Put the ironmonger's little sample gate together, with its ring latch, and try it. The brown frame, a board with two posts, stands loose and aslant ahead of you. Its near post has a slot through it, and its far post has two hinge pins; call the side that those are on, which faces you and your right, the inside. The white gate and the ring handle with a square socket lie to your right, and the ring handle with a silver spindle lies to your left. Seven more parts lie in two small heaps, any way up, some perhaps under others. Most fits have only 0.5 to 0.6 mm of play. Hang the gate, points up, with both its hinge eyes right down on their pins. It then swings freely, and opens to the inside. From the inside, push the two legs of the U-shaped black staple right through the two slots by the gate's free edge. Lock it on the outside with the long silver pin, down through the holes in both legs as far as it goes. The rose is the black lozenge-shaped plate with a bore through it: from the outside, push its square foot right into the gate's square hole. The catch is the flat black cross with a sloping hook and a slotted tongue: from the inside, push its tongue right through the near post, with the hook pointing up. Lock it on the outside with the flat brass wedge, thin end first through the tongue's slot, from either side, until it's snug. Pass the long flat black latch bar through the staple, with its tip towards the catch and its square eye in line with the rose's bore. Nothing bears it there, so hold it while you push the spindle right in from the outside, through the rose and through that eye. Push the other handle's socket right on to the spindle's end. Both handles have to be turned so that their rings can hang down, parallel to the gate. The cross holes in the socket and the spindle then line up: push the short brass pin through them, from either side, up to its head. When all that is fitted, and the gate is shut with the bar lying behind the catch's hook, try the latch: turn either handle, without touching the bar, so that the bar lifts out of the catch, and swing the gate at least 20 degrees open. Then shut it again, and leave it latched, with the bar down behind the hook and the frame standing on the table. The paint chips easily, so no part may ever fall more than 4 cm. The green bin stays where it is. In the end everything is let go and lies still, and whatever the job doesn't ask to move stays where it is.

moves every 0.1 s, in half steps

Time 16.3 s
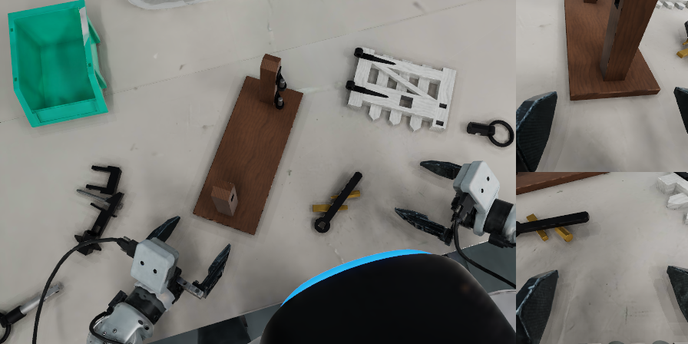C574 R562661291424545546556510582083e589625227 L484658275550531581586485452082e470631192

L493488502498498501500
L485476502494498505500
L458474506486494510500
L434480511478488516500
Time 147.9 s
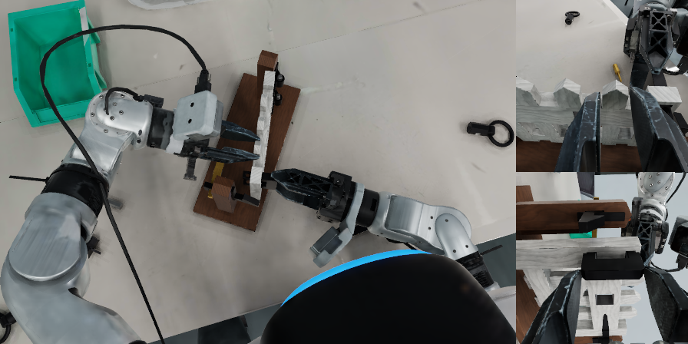C574 R509640289405499531501400501045e574638239 L505637299594532494493501400018e455602258

R489500501 L507504498
R491500502 L509504498
R491500502 L509504498
R496500501 L509504498
R500500500 L509504498
L509504498
L509504498
R496500499 L509504498
R496500499 L509504498
L509504497
L509504498
L509504498
L509504498
L509504498
L509504497
L509504498
L509504498
L509504498
L509504498499500498514
L509504497499500498509
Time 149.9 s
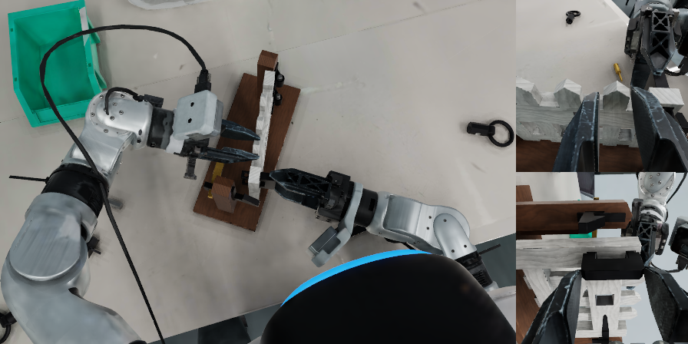C574 R508640290405499531501400500045e574639239 L506637299595532494493501400023e455602258

L509504497499500498506
L497500497
L494500498
L496500499
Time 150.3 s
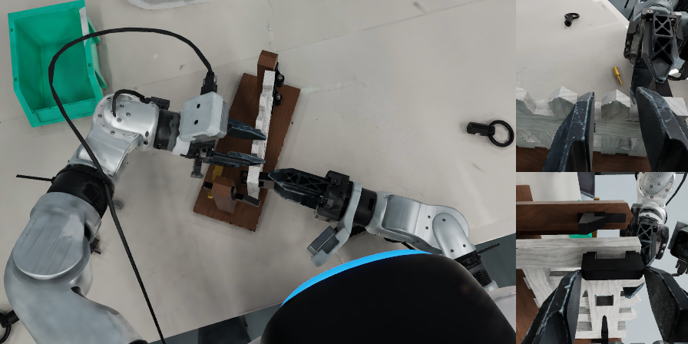C574 R508640290405500531500400500045e574639239 L507637298595531494493500400027e455603258

hold
hold
L498492499
L498484499
L500466500
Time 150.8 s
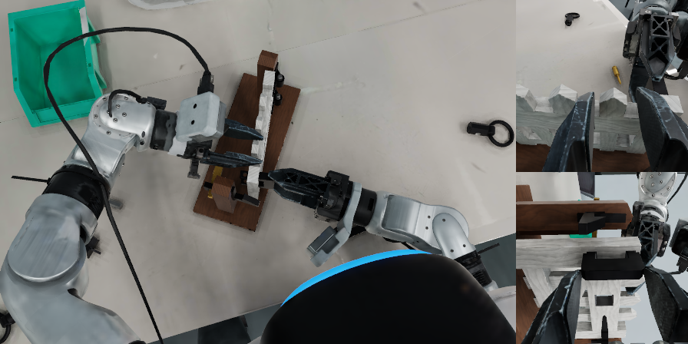C574 R508640290405500531500400500045e574639239 L506636298595532494493501400027e454601257

L502450501
L478446477506506508500
L456450453511512518500
L430474433518518531500
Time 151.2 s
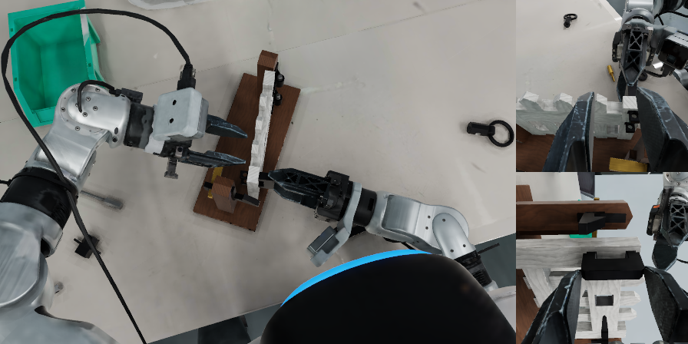C574 R508640290405500531500400500045e574639239 L499627294592540493490505401027e449593252

L421498422518520539500
L413522434522518546500
L409534449524516551500
L408546466524512558500
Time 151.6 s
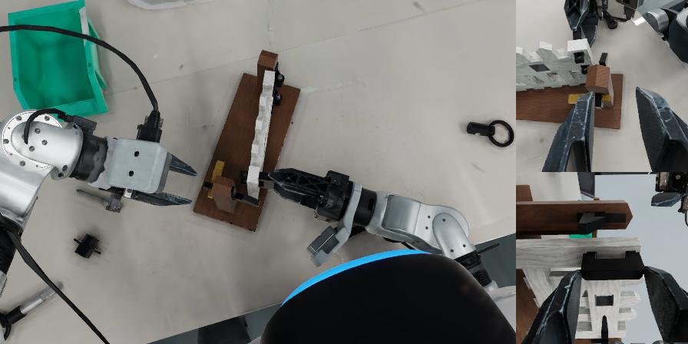C574 R508640290405500531500400500045e574639239 L482630283576565493479514403027e444587241

L405550475526508560500
L405560488523504561500
L407564495521502561500
L410570508521500561500
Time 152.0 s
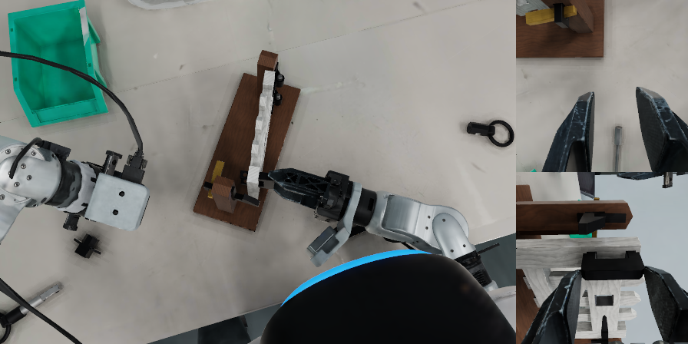C574 R508640290405500531500400500045e574639239 L464640281547588503471518406027e442585235

L410572514519498560500
L421568520517496553500
L430564518515494548500
L447556515510496536500
